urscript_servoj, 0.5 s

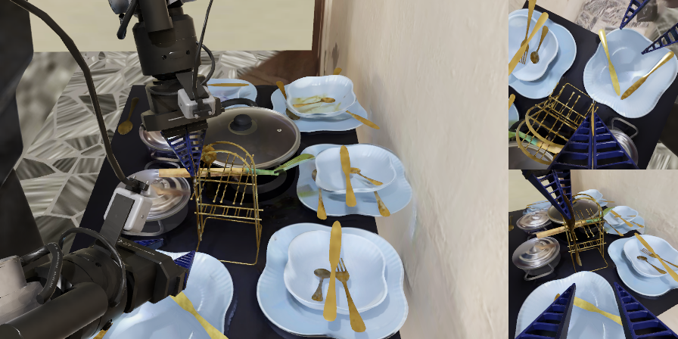R joints 10 -40 -8 -125 -93 63 -149, 309 -143 185, 40 82 -41, 90 -44 0, 51. L joints -68 43 -47 -121 70 89 70, 326 -10 221, 16 -37 -91, -91 -41 0, 4. Camera 416 -605 692, 1 78 -62, 100 -1 0
servoj([0.1794, -0.7022, -0.1403, -2.1800, -1.6248, 1.1012, -2.5976]) # right
rq_move(128) # right
servoj([-1.1923, 0.7477, -0.8208, -2.1161, 1.2212, 1.5463, 1.2188]) # left
rq_move(245) # left

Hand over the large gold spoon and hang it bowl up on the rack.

rq_move(127) # right
servoj([-1.2023, 0.7320, -0.8687, -2.1963, 1.1041, 1.6107, 0.8366]) # left
rq_move(255) # left
